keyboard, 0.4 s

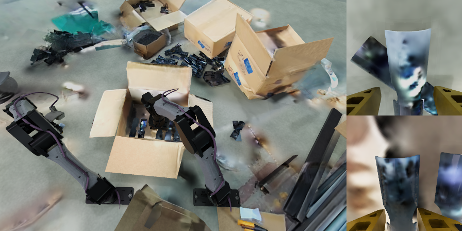R -58 851 417, 0 100 0, 99 0 -12, 31. L -601 848 389, 1 100 -2, 94 -2 -35, 53. Camera 869, 1 86 51, 100 -1 0

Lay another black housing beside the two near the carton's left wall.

R> x9 L> x2
